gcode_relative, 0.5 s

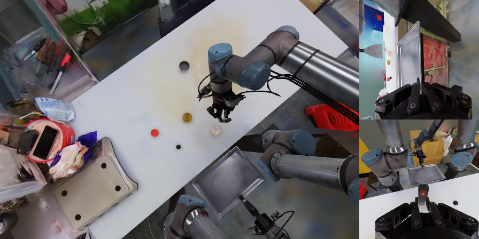R 301 -151 215, -57 16 -81, 25 97 1, 26. L -117 -9 -9, 80 1 -60, -60 0 -80, 7. Camera 332 78 904, 12 -10 -99, -62 -78 0

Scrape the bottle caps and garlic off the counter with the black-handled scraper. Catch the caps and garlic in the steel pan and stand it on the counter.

T1 G91 G1 X0.3 Y0.3 Z-2.6 A0.0 B0.0 C0.0 S0.3
T2 G91 G1 X-0.2 Y0.5 Z0.3 A0.0 B0.0 C0.0 S0.0
